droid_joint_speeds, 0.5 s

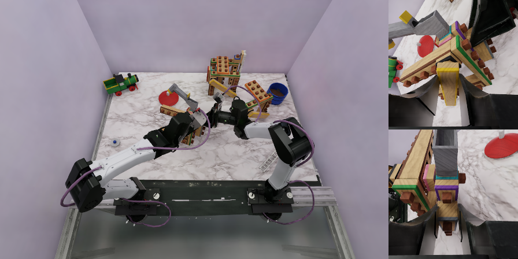R joints 28 103 47 45 -44 20, 337 13 137, 31 94 -16, 81 -35 -48, 31. L joints -51 68 49 -13 -23 21, 284 90 198, 80 -34 -49, -58 -65 -49, 31. Camera -161 69 939, 48 -3 -87, -1 -100 2

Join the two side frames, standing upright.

[-0.02, 0.02, 0.00, -0.05, 0.15, 0.01, 1.00, 0.00, -0.02, 0.00, 0.01, 0.00, 0.01, 1.00]
